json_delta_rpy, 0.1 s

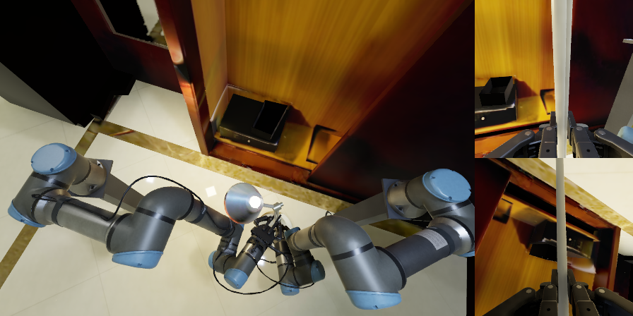R -86 -179 277, 91 11 -40, -23 94 -27, 14. L -90 -141 481, 79 -54 -28, -54 -84 10, 15. Camera -262 27 1545, 37 1 -93, 7 -100 1

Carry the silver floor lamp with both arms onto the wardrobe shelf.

{"right": {"position": {"x": 0.4, "y": -0.2, "z": 5.3}, "grip": 0.00}, "left": {"position": {"x": -0.1, "y": -0.1, "z": 5.1}, "grip": 0.00}}
